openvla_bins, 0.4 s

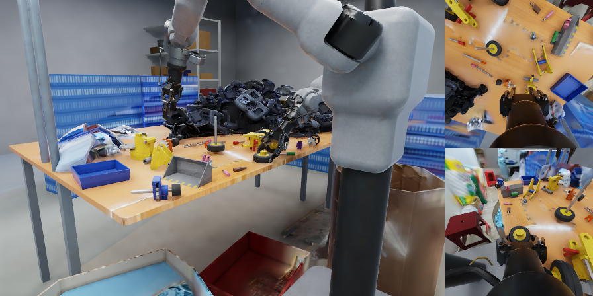R 155 36 1078, -60 78 -21, -53 -18 83, 76. L -201 -122 1065, -24 90 37, -33 29 -90, 43. Camera 295, 0 -97 -23

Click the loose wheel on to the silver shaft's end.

128 128 128 128 128 128 102 94 149 120 132 139 158 127
